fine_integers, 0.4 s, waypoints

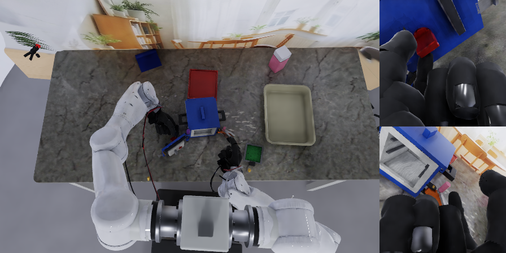R 344 -112 140, 97 2 22, -22 -8 97, 37, tips -16 -119 214, -5 -160 203, -25 -123 111, 3 -113 108, 6 -116 93. L 370 118 77, -60 -80 6, -6 -3 -100, 16, tips 22 143 194, 29 163 184, -4 137 98, 19 125 96, 23 129 78. Camera -14 32 1277, 34 2 -94, 4 -100 0
34356,-11170,14010,10817,10234,13856,3723,-1550,-11912,21390,-498,-16050,20337,-2487,-12305,11145,306,-11325,10757,570,-11647,9295,37032,11764,7668,-5694,-17895,18811,1588,2157,14253,19352,2918,16266,18424,-400,13689,9799,1920,12513,9637,2281,12890,7833

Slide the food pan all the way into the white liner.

33939,-12369,14248,13443,9218,13536,4055,-1509,-11953,21374,-473,-16003,20312,-2488,-12305,11144,304,-11326,10755,572,-11644,9298,37053,12072,7574,-5733,-17984,18602,1860,2209,14289,19325,2919,16263,18422,-416,13703,9789,1915,12515,9632,2286,12886,7838
